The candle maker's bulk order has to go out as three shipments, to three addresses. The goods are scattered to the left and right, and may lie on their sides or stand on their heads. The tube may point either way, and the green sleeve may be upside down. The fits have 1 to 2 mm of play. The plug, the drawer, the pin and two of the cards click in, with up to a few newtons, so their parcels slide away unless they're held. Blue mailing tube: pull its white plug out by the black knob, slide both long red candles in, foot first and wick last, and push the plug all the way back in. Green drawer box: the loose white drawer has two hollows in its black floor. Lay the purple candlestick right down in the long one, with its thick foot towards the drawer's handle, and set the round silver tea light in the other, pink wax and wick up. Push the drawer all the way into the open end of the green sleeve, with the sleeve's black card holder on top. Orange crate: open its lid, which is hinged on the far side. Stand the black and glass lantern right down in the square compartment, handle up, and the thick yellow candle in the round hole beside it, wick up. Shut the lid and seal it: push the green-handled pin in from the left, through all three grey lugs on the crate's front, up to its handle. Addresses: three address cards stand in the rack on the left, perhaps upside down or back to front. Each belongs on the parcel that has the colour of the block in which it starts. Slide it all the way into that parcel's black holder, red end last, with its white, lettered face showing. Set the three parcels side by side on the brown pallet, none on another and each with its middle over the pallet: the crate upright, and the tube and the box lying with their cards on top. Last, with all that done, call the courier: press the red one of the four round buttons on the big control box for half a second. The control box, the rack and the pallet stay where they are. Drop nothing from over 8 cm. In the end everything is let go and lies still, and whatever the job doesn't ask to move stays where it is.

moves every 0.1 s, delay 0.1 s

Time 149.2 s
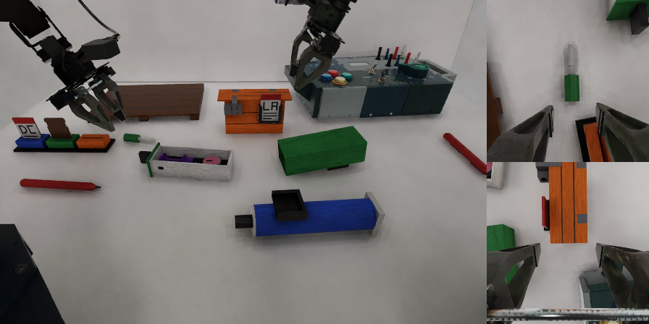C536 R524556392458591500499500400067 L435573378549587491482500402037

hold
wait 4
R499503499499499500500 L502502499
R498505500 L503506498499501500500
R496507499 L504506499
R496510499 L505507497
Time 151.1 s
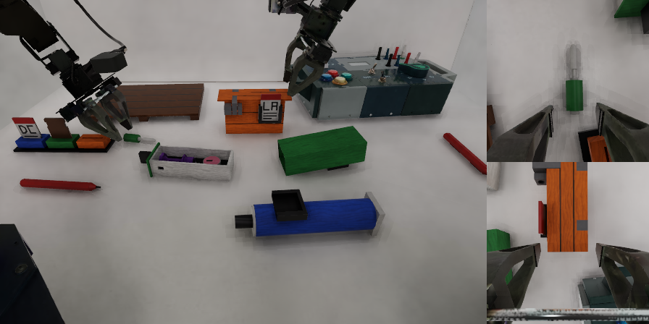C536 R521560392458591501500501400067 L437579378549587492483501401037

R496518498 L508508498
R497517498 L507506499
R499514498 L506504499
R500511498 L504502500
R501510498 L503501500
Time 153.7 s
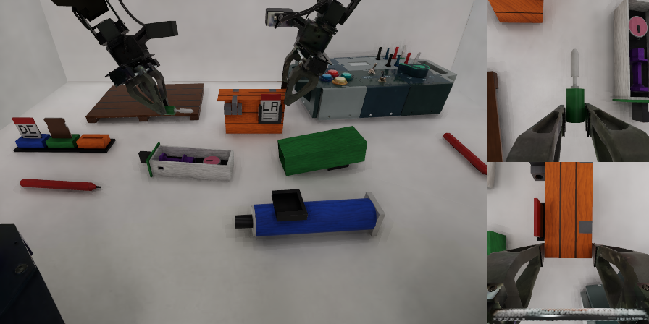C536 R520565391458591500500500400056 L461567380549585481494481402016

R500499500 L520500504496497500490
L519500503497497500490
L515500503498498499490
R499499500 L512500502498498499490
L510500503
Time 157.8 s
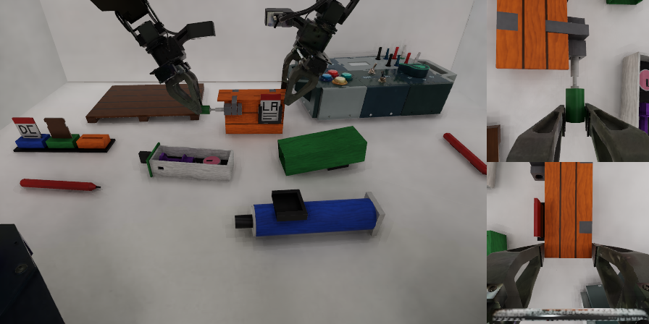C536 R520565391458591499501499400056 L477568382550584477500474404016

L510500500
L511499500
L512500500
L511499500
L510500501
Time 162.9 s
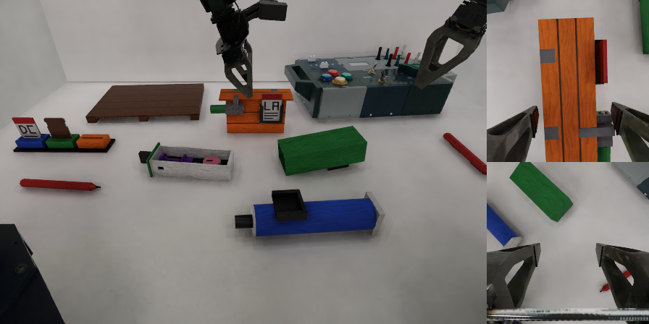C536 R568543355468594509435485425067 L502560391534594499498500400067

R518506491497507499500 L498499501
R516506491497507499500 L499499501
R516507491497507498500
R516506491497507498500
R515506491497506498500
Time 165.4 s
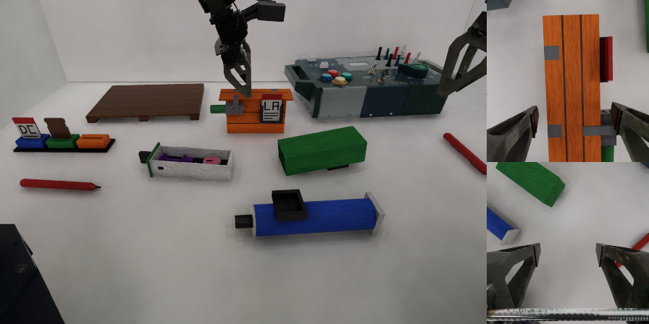C536 R575545351471595509427484434067 L502561392534594500499501400067

L505511498
L505511498
L505513498
L506513498
L506512497
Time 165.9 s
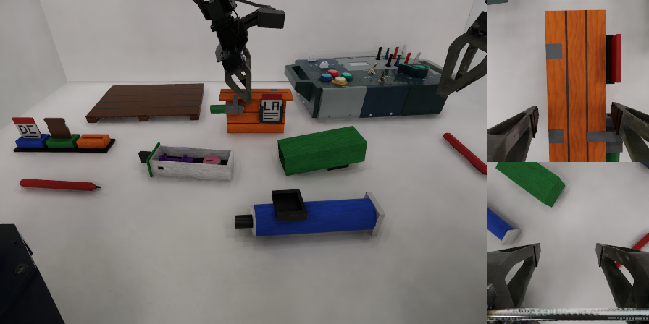C536 R575545351471595509427484434067 L502564392534594501500501400067

L508511497
L508512497
L508513497
L507511497
L506508498
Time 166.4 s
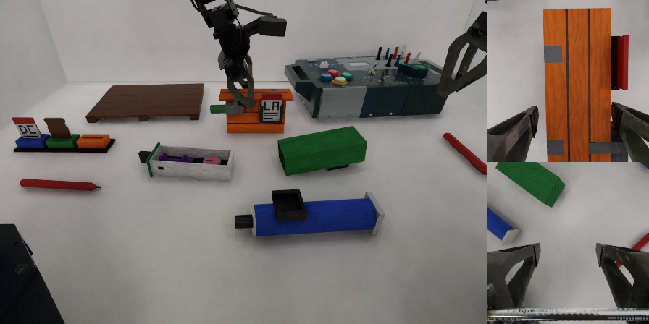C536 R575545351471595509427484434067 L503567392533594500500501400067

L505506497
L505504497
L505504498
L505504497
L504504497
L502501499
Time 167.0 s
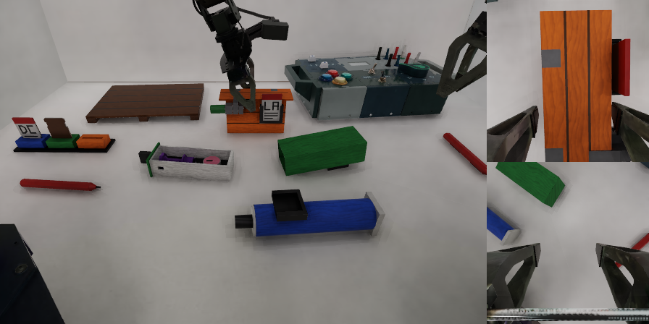C536 R575545351471595509427484434067 L504568392534594500499500400067

hold
hold
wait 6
L499499500500501500477
L500498500500501500477
L500484500500500500487
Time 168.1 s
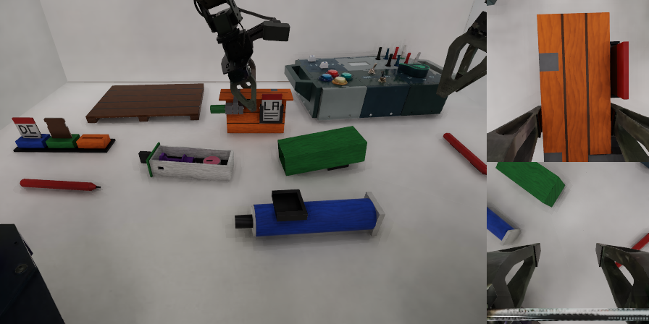C536 R575545351471595509427484434067 L504569392534594500498500400056

L499470500500500500489
L496468504500492500489
L495467510503484499489
L491472515504479498490
L485477516503478499490
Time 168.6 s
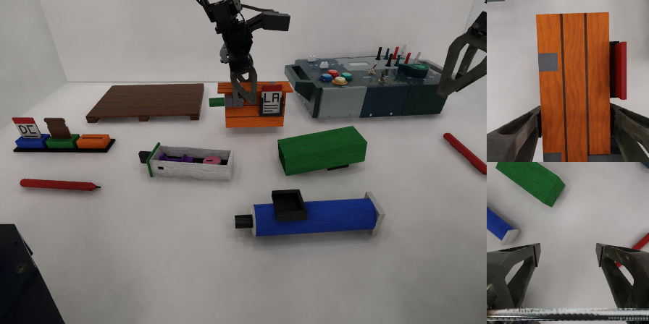C536 R575545351471595509427484434067 L503563392532595501512498401056

L479480519503478499490
L476481519503478499490
L475482520503477499490
L475483520503477499490
L475483521503478500490
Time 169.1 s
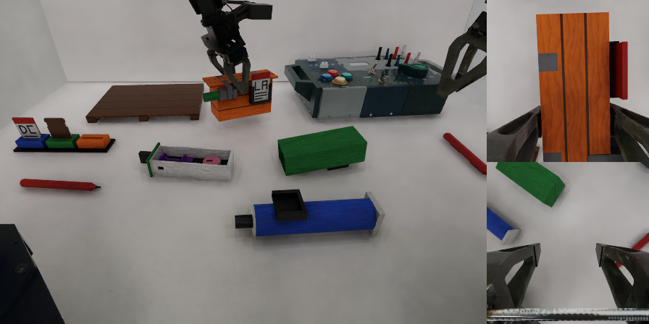C536 R575545351471595509427484434067 L495562397530595511541497409056

L475483521504478500490
L474483521504478500490
L474483521504478499490
L472484521504478499490
L472484522504478500490
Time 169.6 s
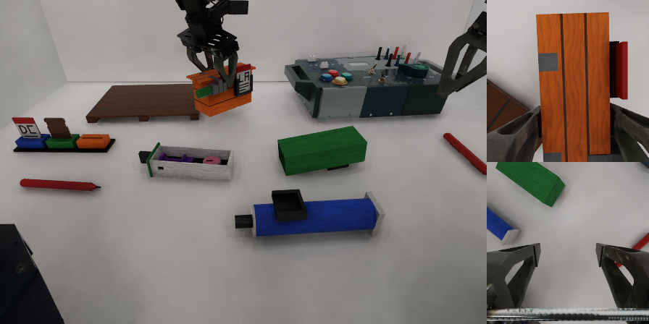C536 R575545351471595509427484434067 L485561404524595520569498428056

L473485522504478500490
L473485522504478500490
L474485524504478500490
L475487524504478500490
L475490522504478500490
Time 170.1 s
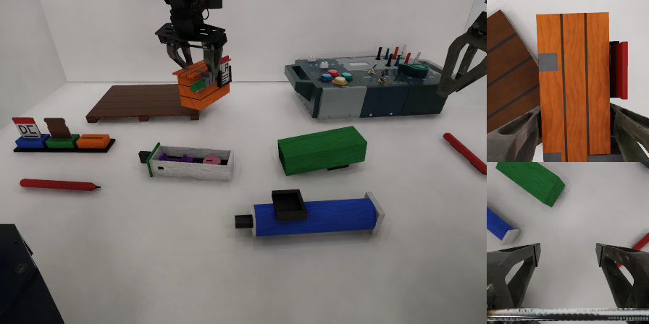C536 R575545351471595509427484434067 L474559412514595528591499458056

L477494519503480500490
L481496515502486501490
L484496514502488501490
L486496513502488500490
L487494512503488500490
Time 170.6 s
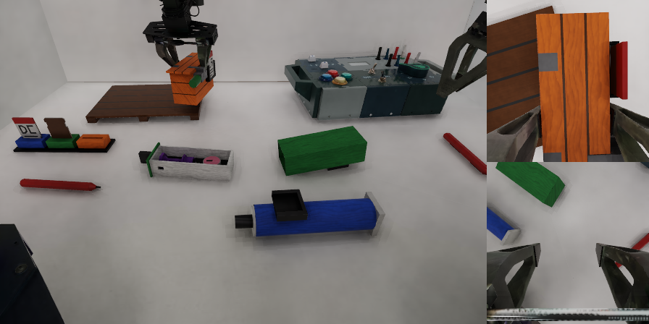C536 R575545351471595509427484434067 L468560416507595531598499479056

L487495511502490500490
L487497510502489501490
L488497510502488501490
L488498510503487501490
L490497508502490501490
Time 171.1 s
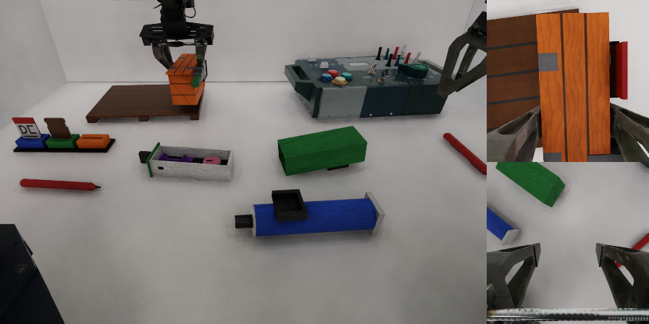C536 R575545351471595509427484434067 L464561418501595532600499498056

L493495507502494500490
L495494506502498500490
L495493506503499500490
L495494505
L495493505
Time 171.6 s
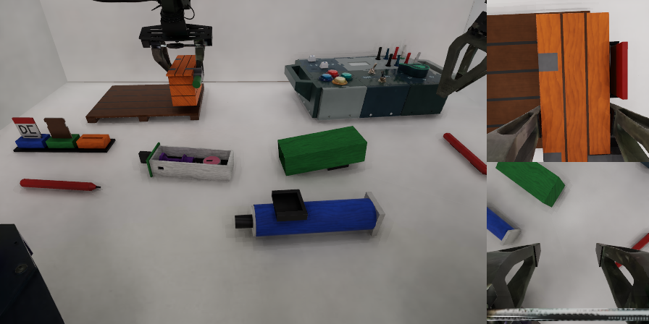C536 R575545351471595509427484434067 L464562419500595532600500502056

L496494504
L497494503
L498495502
L500494502
L500495502
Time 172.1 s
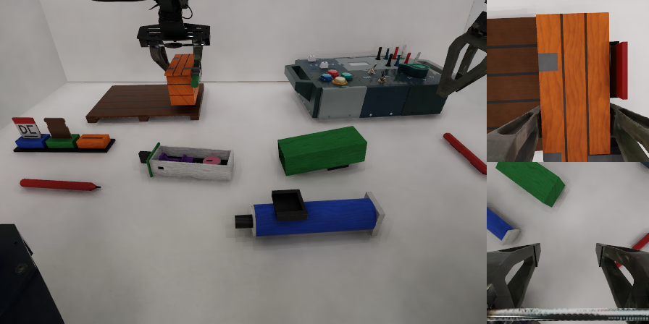C536 R575545351471595509427484434067 L462561419499594533600500503056

L500495502
L501496501
L500496501
L501496501
L501497501
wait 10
L501502500
L501506500499499501490
L500509501
L501512500
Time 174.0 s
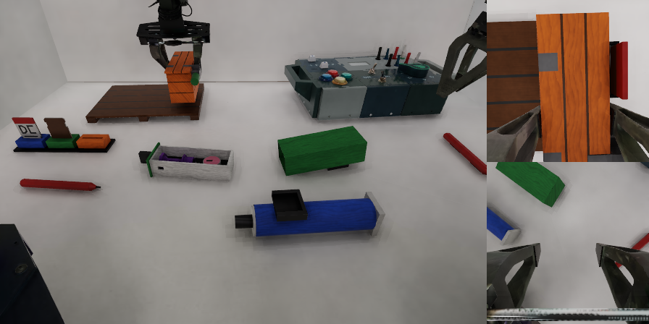C536 R575545351471595509427484434067 L462560421499594534600500504056

L501517498
L501520498
L502521497
L502520496
L501518495
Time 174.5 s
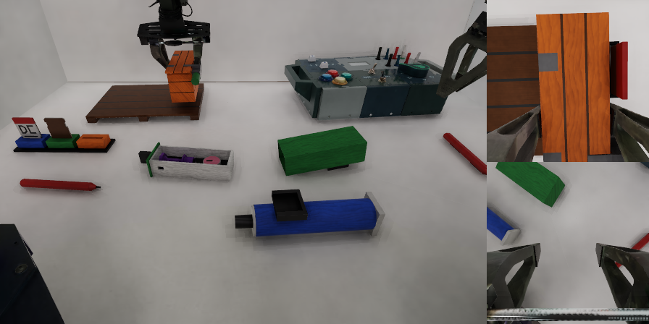C536 R575545351471595509427484434067 L462560421499594535600500504056

L502517495
L501517496
L501512496
L502508497
L500503499
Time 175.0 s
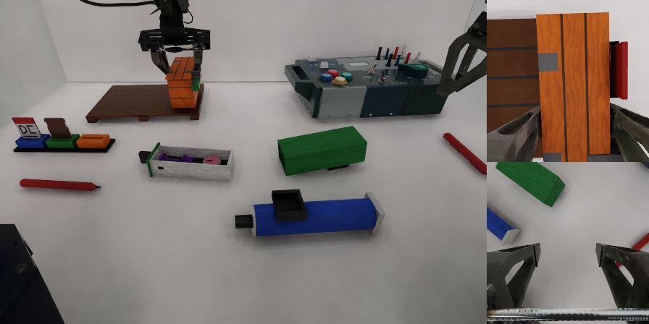C536 R575545351471595509427484434067 L462564421498594534600500505056

L500502499
L501502499
hold
hold
L501502499
L501502499
hold
L500502499
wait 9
L500500500
L500500500
hold
hold
R506487501502503499500 L501498500500500500514
R513473503505508499500 L501497501501500500510
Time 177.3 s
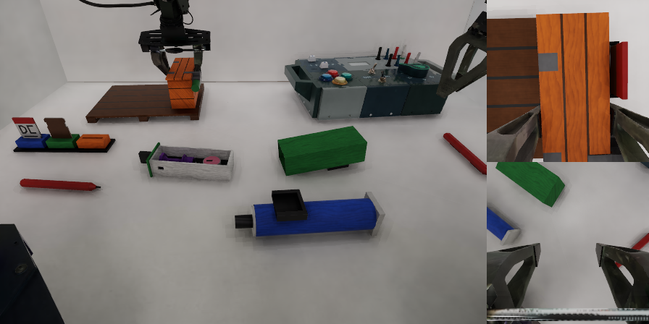C536 R575545351471595509426484434067 L462564420498594533600500504058

R514470504506508498500 L500497502501500500506
R521475501506511498500 L498492498
R526479499506513497500 L497485496
R530484499506516497500 L496474492
R528489499506516497500 L498465489
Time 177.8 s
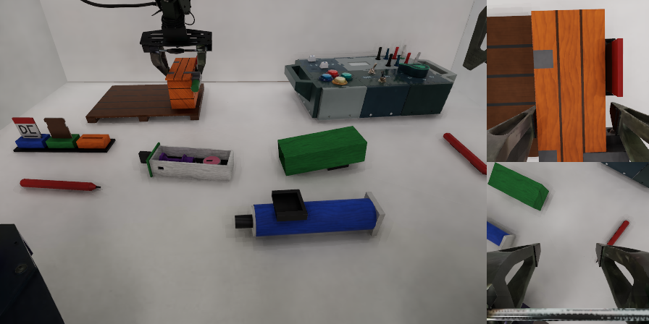C536 R584534352477595522415491448067 L463563419498595533600501504065

R516496498504510498500 L498460489
R507499498502504499500 L499461490
R501501498 L505471488498507501500
R500502498 L512483485496514504500
R500501498 L522489480495518505500
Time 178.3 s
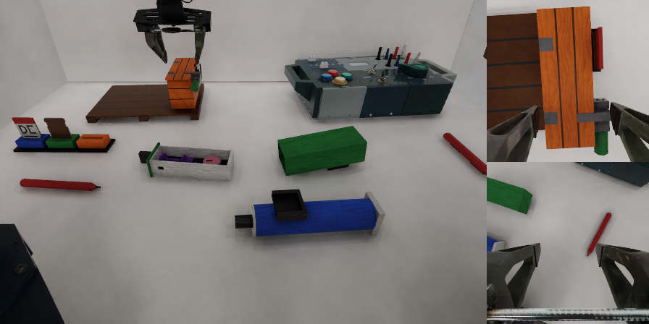C536 R589532352480594528411494455067 L464553414498595531600503498065

R500502498 L529490477495519504500
L521489482497513503500
L521490481497512503500
L522492479497513503500
L521492480497512503500
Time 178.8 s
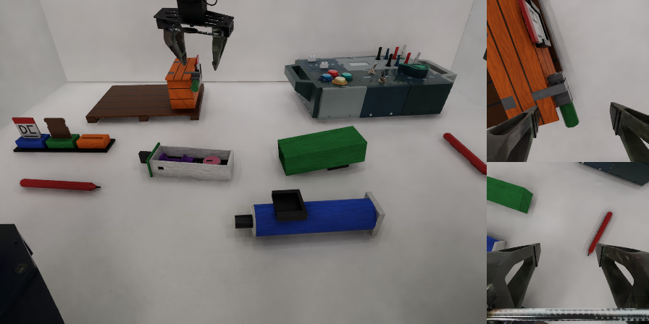C536 R589533351480594527411494455067 L477553405499597522595508471065

L525492478497513503500
L526492477497514503500
L524492477497513503500
L526492476497513503500
L527493476496513504500
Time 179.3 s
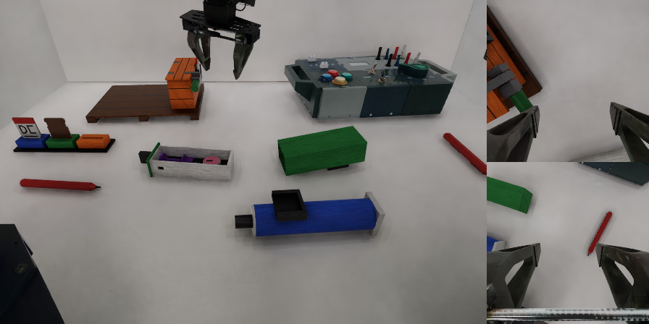C536 R589533351480594528411494456067 L489554396498599517588510453065

L526494477496513504500
L528495477497513503500
L528497478497514503500
L527499479496513503500
L528501478496513504500
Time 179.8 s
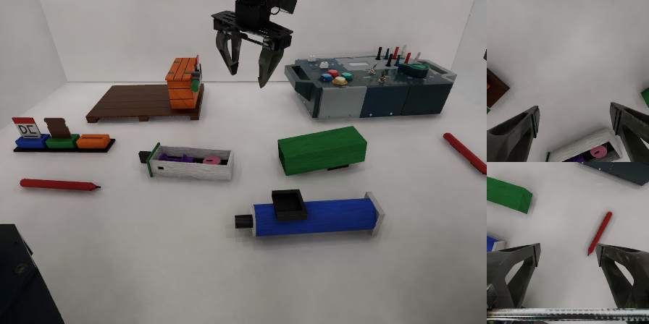C536 R589533351480594528411494456067 L502553385495599511575511435065

L528502478496514504500
L527502479496514504500
L528503478495514504500
L527504477495514504500
L526503479496513503500
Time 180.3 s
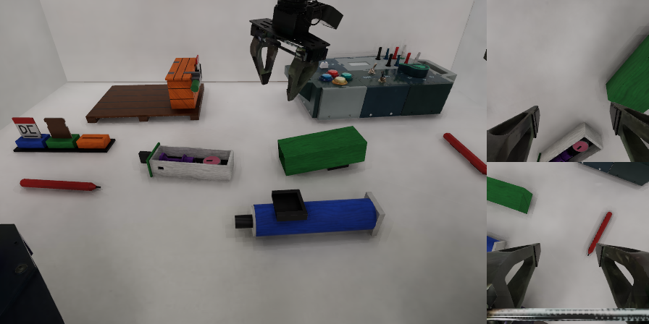C536 R589533351480594528411494456067 L517556374490599505556510418065

L527504478495513504500
L527505478495514504500
L524504481496513503500
L523506482496513503500
L520506485496511503500
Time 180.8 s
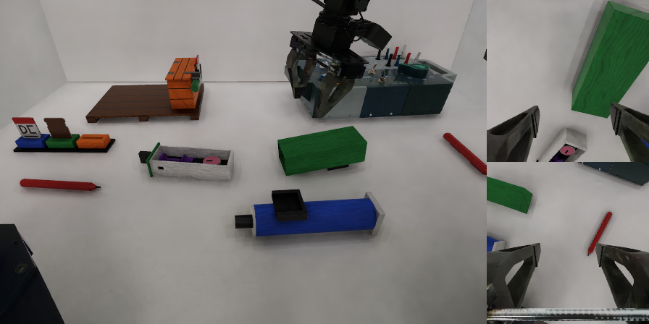C536 R589533351480594528411494456067 L529559364485599501536506407065

L518505486496510503500
L513503489497508502500
L509504493497507502500
L507505496497507502500
L505506498498506502500
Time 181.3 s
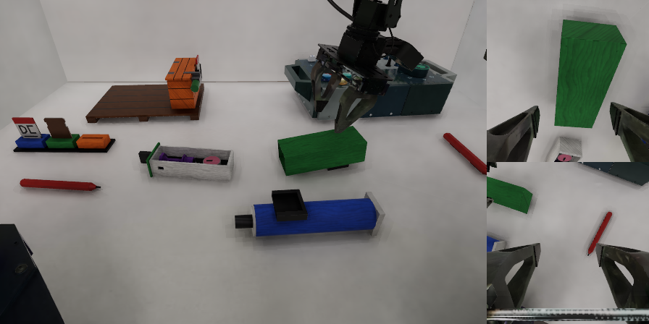C536 R589533351480594528411494456067 L535562359481598499523503403065

L504504498498505501500
L504502498499505501500
L503503498498505501500
L504503498499505501500
L503502498499503500500
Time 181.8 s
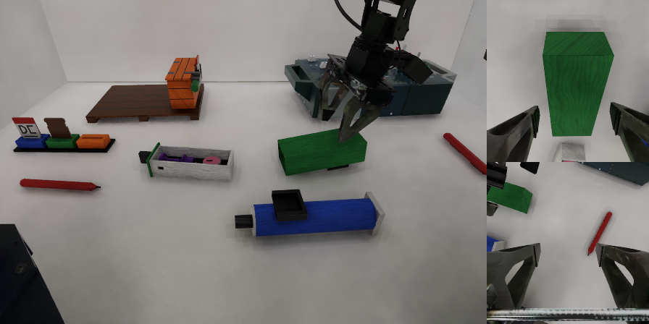C536 R589533351480594528411494455067 L538566357479598497515500401065

hold
L500498501
L499497503
L499497503
L499496503
L499496502
L499496503
L499497502
L499497502
L499497502
L499497502
L499497501
L499497503
L500497501
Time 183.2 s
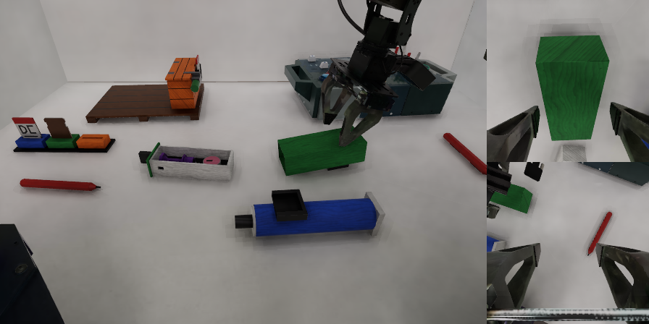C536 R589533351480594528411494455067 L538567357478597497513500401065

L501497501
L501498500
L501498499
hold
hold
hold
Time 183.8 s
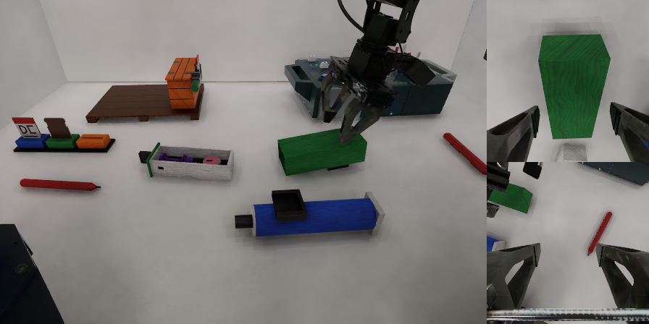C536 R589533351480594528411494455067 L538566357478598497513500401065

hold
L498503499500501501500
L496505498
L496506498500502501500
L497506499
L498507500
L498508500
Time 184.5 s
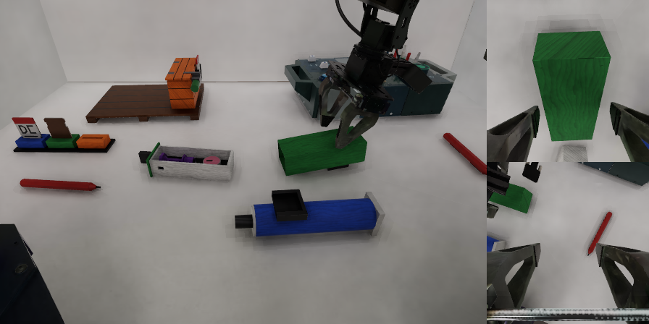C536 R589533351480594528411494455067 L537568357478597497511500401065

L498508500500500501500
L498509500
L497511499
L497513499
L495516499
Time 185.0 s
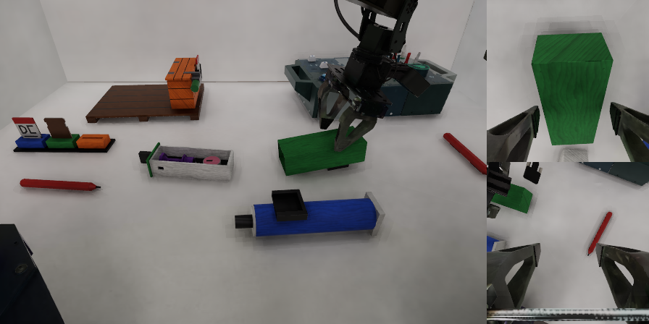C536 R589533351480594528411494455067 L537569357478598498511500401065

L496514499
L496515500
L496517501
L496518501499500501500
L496517500
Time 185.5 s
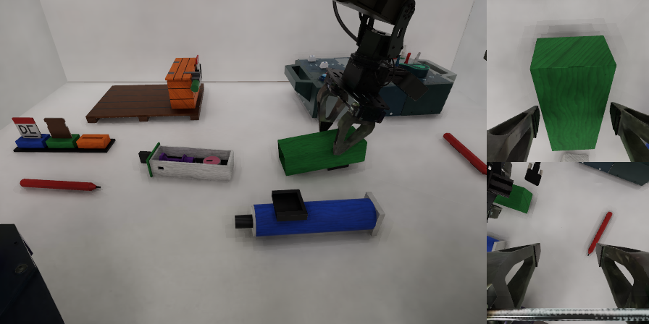C536 R589533351480594528411494455067 L537571357479598498511500401065

L496514499
L496513498
L495514497
L496513498
L495512498
L497510499
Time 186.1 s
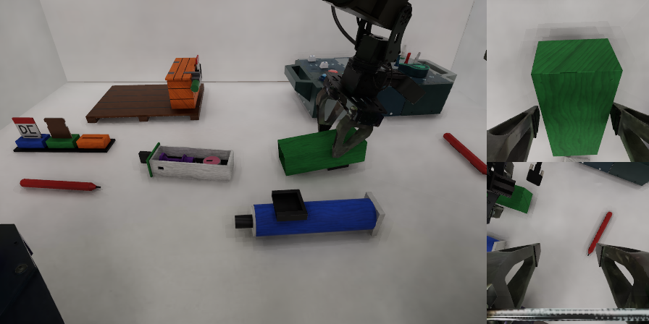C536 R589533351480594528411494455067 L537573357479598498511500401065

L497506500
L498504500
hold
hold
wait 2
L501499501501500500481
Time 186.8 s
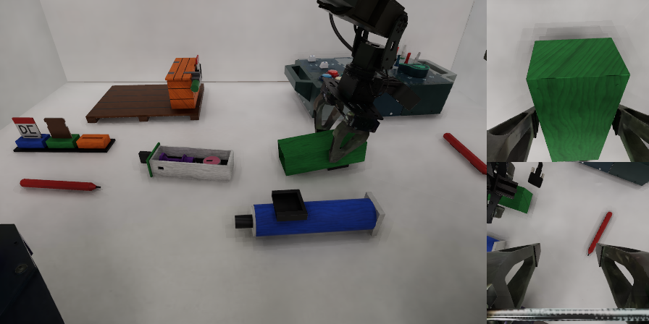C536 R589533351480594528411494455067 L536575357478597497511500401065

L503497502501500499481
L502484500500500500489
L501471498500500500489
L501461499495498494489
L504454501490495486490
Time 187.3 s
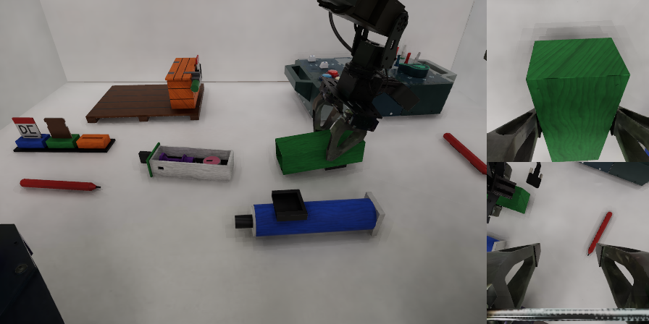C536 R589533351480594528411494455067 L535572356477597494511496401057

L501457502487493483490
L498462502485492483490
L498466500485493483490
L498468499485493483490
R492496499496500507500 L499468498485493482490
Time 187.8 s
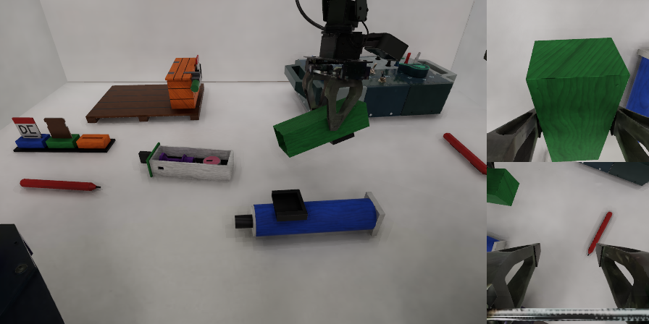C536 R589533351480594528411494455067 L533560356502595470518471406057

R484491498493500514500 L499470497484493482490
R475490499491499519500 L497471497484493482490
R469490499490499521500 L498471498485494482490
R464492499490499521500 L497472498485494483490
R461492499490499521500 L498473498485494483490
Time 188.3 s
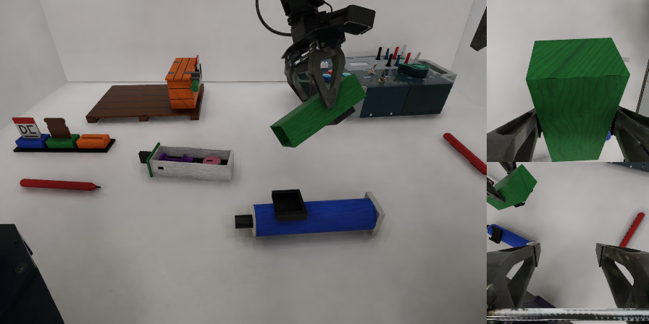C536 R580530350459590516415469458067 L530554355525584451517447417057

R457494499490499521500 L497474498485494482490
R455495499490498521500 L497474497484493482490
R469495500494498514500 L499478499490495488490
R469497499494499514500 L499478499490496488490
R464497499493499517500 L499477497489496485490
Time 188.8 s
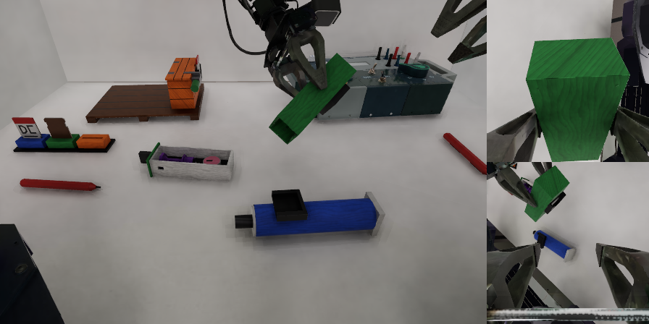C536 R564528349436577505427442463067 L527548355546564439512427432057

R469498497493498513500 L499481498491497488490
R466501495492498514500 L497482500490496488490
R461502495491499517500 L498482498488496486490
R468502495493499514500 L498486498490496489490
R466503494493498514500 L497488499489496489490
